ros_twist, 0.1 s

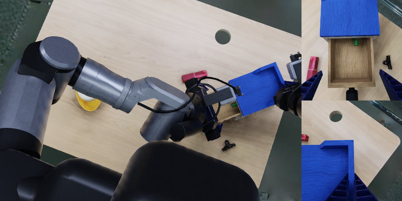R 454 -235 141, 44 38 -82, 66 -75 0, 9. L 329 -82 126, 37 -44 -82, -75 -66 1, 102. Camera 118 24 1226, 15 6 -99, 35 -94 0

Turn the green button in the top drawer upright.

right_twist: {linear: {x: 0.000, y: 0.000, z: 0.000}, angular: {x: 0.00, y: 0.00, z: 0.00}}
right_gripper: {position: 0.000}
left_twist: {linear: {x: 0.001, y: -0.027, z: -0.004}, angular: {x: -0.11, y: -0.04, z: -0.01}}
left_gripper: {position: 0.062}
